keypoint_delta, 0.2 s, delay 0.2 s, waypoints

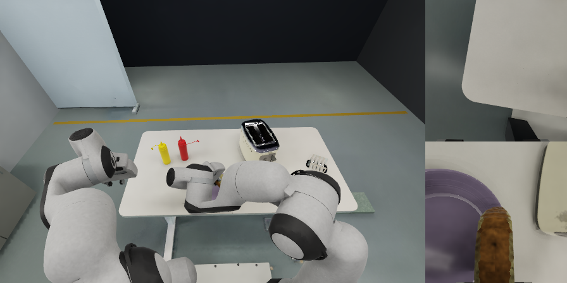R 3 841 511, 63 70 34, 60 -71 35, 15. L -411 709 430, 0 100 -1, 98 0 18, 35. Camera 961, -1 74 68, 100 2 0

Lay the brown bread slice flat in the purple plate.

R504507498469533485523471518 L499500499506499502497500501
